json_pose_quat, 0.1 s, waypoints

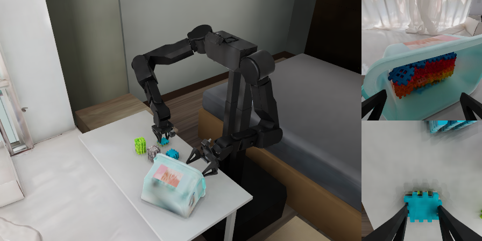R 349 -76 30, 0 2 -100, 100 2 0, 44. L 414 296 139, 94 -1 -33, -2 -100 -2, 99. Camera 1037 1097 1081, -47 -68 -56, -83 56 0
{"right": {"position": [0.349, -0.076, 0.030], "rotation": [0.008, -0.700, -0.714, -0.010], "gripper": 0.044}, "left": {"position": [0.414, 0.296, 0.139], "rotation": [0.003, -0.816, 0.011, -0.578], "gripper": 0.099}}

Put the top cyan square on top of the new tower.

{"right": {"position": [0.350, -0.082, 0.025], "rotation": [0.004, -0.704, -0.710, -0.004], "gripper": 0.037}, "left": {"rotation": [0.002, -0.817, 0.012, -0.577]}}
